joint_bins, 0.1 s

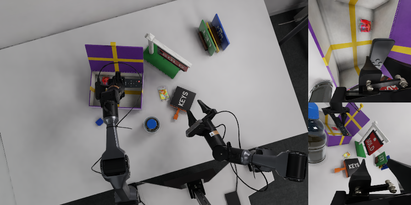R joints 64 77 -37 87 -48 -95, 287 -76 196, 91 18 -39, 38 -75 55, 61. L joints -9 115 -94 -11 49 -73, 484 195 103, 37 -20 -91, 85 -31 42, 40. Camera 223 105 1470, 10 -2 -99, -27 -96 -1

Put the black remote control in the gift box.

128 128 128 128 128 128 158 128 131 130 127 124 128 65
